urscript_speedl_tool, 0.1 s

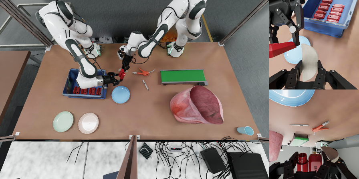R -148 824 421, 77 49 41, -48 2 88, 64. L -123 835 510, -40 84 -37, -37 22 90, 40. Camera 1056, -1 94 34, 100 2 0

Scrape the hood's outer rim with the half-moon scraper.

speedl(in_tool([0.000, 0.000, 0.000, 0.00, 0.00, 0.00]), a=5) # right
rq_move(186) # right
speedl(in_tool([-0.003, -0.038, 0.006, 0.00, 0.01, 0.05]), a=5) # left
rq_move(255) # left
